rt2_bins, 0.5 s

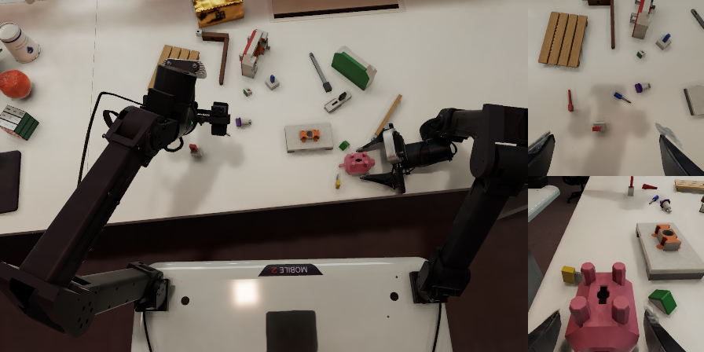R 292 -193 29, -4 94 -33, 100 4 0, 64. L 342 191 217, 59 -9 -80, -14 -99 0, 88. Camera -36 55 902, 33 0 -95, -3 -100 -1

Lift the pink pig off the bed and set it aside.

0 128 128 127 128 128 128 80 128 128 128 128 128 128 0
